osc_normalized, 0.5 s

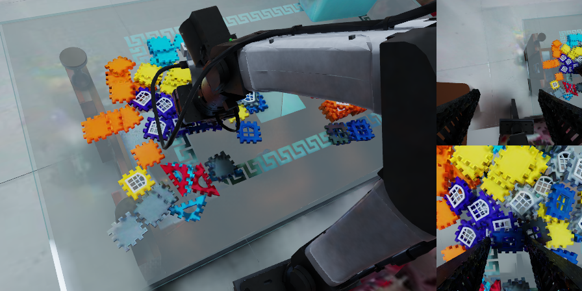R 350 -164 33, 33 4 -94, 0 -100 -4, 61. L 274 272 318, 49 1 -87, -1 -100 -2, 94. Camera 44 -6 543, 39 -30 -87, -34 -93 16

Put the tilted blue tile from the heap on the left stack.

[-0.001, -0.001, 0.001, -0.007, 0.013, 0.011, -0.31, 0.000, 0.000, 0.000, 0.000, 0.000, 0.000, -1.00]
